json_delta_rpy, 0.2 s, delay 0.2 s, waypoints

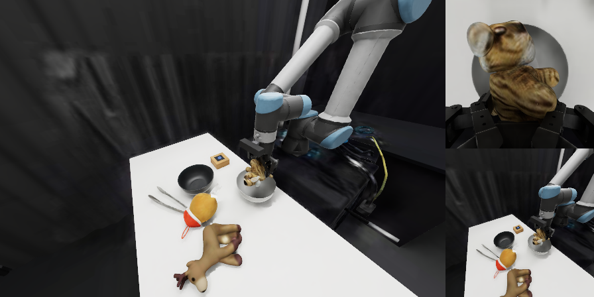R 370 76 130, 1 1 -100, 7 -100 -1, 61. Camera 698 354 524, -40 -72 -56, -85 52 -6

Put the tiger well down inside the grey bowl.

{"arm": {"position": {"x": 0.0, "y": 0.0, "z": -20.0}, "rotation": {"roll": -0.5, "pitch": 0.4, "yaw": 0.0}, "grip": 0.27}}
